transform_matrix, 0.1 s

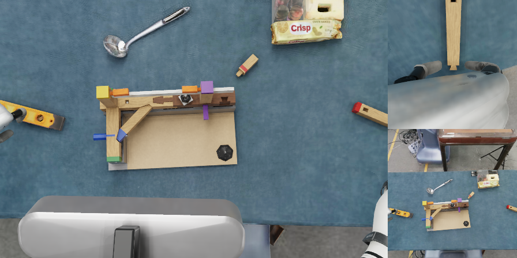R 410 -610 66, 0 0 -100, 91 -41 0, 41, tips 3 95 122, -9 131 148, -17 78 93, -35 75 87, -51 83 81. L 373 367 213, -1 -28 -96, 75 -64 18, 24, tips -2 90 118, 19 114 149, 18 81 75, 34 84 74, 51 87 68. Camera 226 -42 1136, 15 0 -99, 0 -100 0
right matrix: 0.406 0.914 0.001 0.410 0.914 -0.406 0.001 -0.610 0.001 0.000 -1.000 0.066; gripper: 0.041; thumb: 0.003 0.095 0.122; index: -0.009 0.131 0.148; middle: -0.017 0.078 0.093; ring: -0.035 0.075 0.087; little: -0.051 0.083 0.081
left matrix: 0.665 0.747 -0.007 0.373 0.716 -0.640 -0.280 0.367 -0.213 0.181 -0.960 0.213; gripper: 0.024; thumb: -0.002 0.090 0.118; index: 0.019 0.114 0.149; middle: 0.018 0.081 0.075; ring: 0.034 0.084 0.074; little: 0.051 0.087 0.068

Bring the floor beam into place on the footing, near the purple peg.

right matrix: 0.408 0.913 -0.004 0.410 0.913 -0.408 0.002 -0.609 0.001 -0.004 -1.000 0.066; gripper: 0.048; thumb: 0.003 0.096 0.122
left matrix: 0.667 0.745 -0.008 0.373 0.714 -0.641 -0.281 0.367 -0.214 0.182 -0.960 0.213; gripper: 0.029; thumb: -0.002 0.091 0.117; middle: 0.018 0.080 0.075; ring: 0.034 0.084 0.073
